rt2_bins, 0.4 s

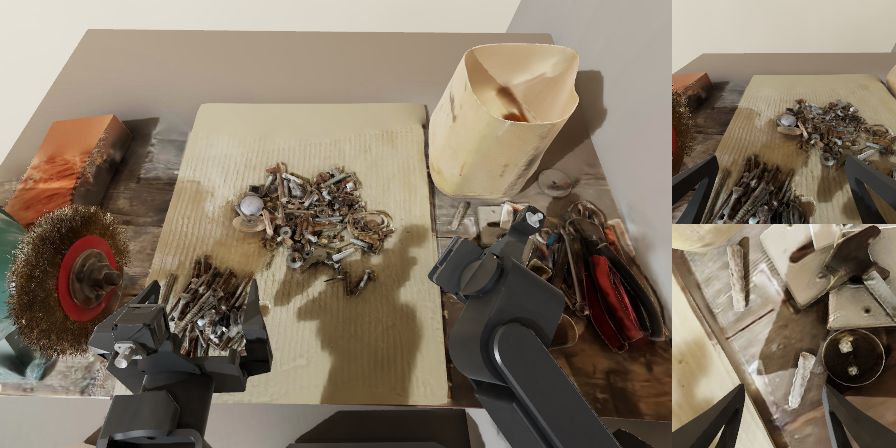R 505 -81 15, 41 -7 -91, -54 -82 -19, 59. L 446 240 142, 94 3 -33, 2 -100 -2, 99. Camera 355 109 507, 42 -2 -91, 0 -100 1

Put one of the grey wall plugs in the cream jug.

0 128 127 125 128 128 128 143 128 128 128 128 128 128 3
